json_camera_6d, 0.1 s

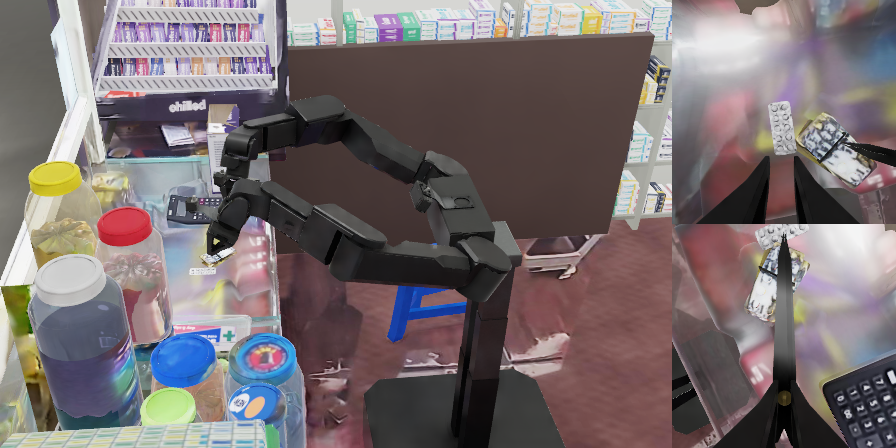R -261 -31 1969, -16 97 17, -94 -20 28, 9. L -288 58 1832, -48 70 53, 8 -56 82, 18. Base. Camera 1151, 0 -83 -56
{"right": {"position": [-0.261, -0.031, 1.969], "rotation": [-0.310, 0.112, -0.944, -0.937, -0.205, 0.283], "gripper": 0.009}, "left": {"position": [-0.288, 0.058, 1.832], "rotation": [-0.872, -0.439, -0.218, 0.078, -0.564, 0.822], "gripper": 0.018}, "base": [0.000, 0.000, 0.000]}

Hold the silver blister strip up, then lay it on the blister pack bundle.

{"right": {"position": [-0.257, -0.036, 1.982], "rotation": [-0.307, 0.112, -0.945, -0.939, -0.198, 0.282], "gripper": 0.004}, "left": {"position": [-0.290, 0.058, 1.829], "rotation": [-0.873, -0.429, -0.234, 0.059, -0.568, 0.821], "gripper": 0.020}, "base": [0.000, 0.000, 0.000]}
